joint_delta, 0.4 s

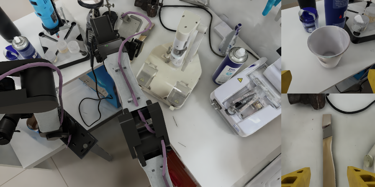R joints 62 149 132 -40 36 39, 374 265 90, 73 13 -67, 19 -98 2, 45. L joints 146 75 26 -56 58 106, -20 412 87, 58 63 -51, 74 -67 2, 94. Camera 40 -62 829, 26 22 -94, 65 -76 0

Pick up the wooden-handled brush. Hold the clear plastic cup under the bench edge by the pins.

R483553526570503462499 L431609461686541453500
